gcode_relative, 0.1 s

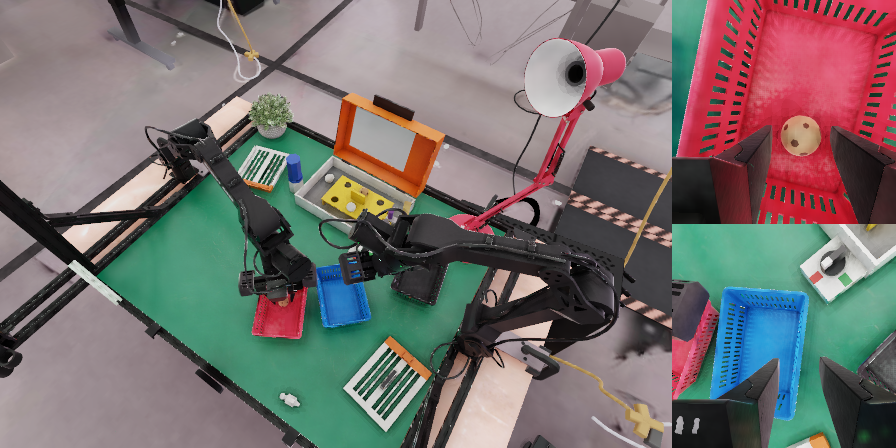R -22 -195 158, 11 39 -92, 77 -61 -17, 25. L -153 -33 34, -23 -21 -95, -66 75 -1, 36. Camera -389 -344 914, 46 31 -83, 55 -83 0

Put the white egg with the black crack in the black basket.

T1 G91 G1 X0.0 Y0.0 Z0.0 A0.0 B0.0 C0.0 S25.7
T2 G91 G1 X0.0 Y0.0 Z0.0 A0.0 B0.0 C0.0 S37.6
